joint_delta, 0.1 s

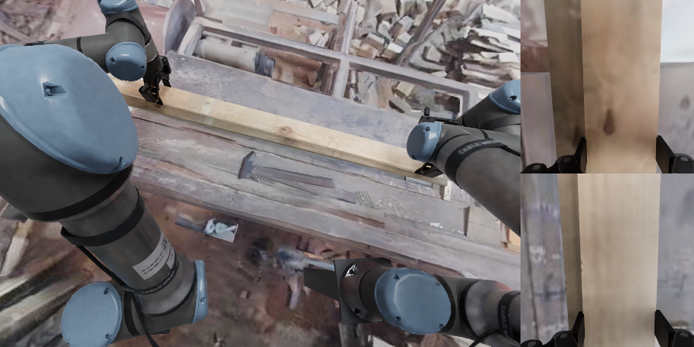R joints -100 -90 -133 -49 89 -82, 347 -507 51, -3 -1 -100, 95 -32 -2, 67. L joints -80 -117 -100 -56 90 -62, 612 281 38, -3 -1 -100, 95 -32 -3, 66. Camera 84 9 750, 32 -4 -94, -4 -100 3

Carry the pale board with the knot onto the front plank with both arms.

R500526518456500500482 L500518511472500500482
